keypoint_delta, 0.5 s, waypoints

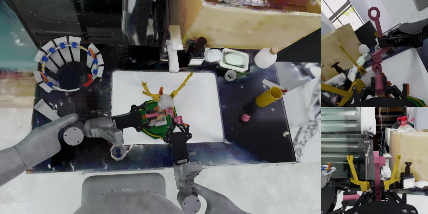R 154 734 195, -20 -26 95, 98 -6 19, 8. L 87 784 227, 96 -1 27, 24 50 -83, 15. Camera 881, 14 94 31, 99 -15 0

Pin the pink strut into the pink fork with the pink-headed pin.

R509503504500498499484501498 L500500500497493512503507488
